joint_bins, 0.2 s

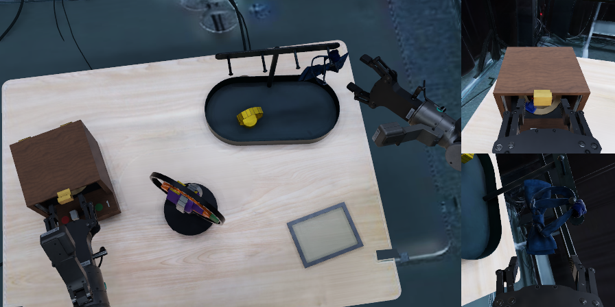R joints 52 47 -98 -37 -5 -53 -35, 570 -329 116, 76 64 -11, 33 -24 91, 70. L joints 30 44 30 -123 -29 -7 56, 364 271 143, 93 23 -27, 24 -97 -1, 48. Camera 120 -1 1121, 30 -4 -95, -13 -99 0

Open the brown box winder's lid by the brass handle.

128 128 128 128 128 128 128 251 126 126 126 130 127 130 125 171
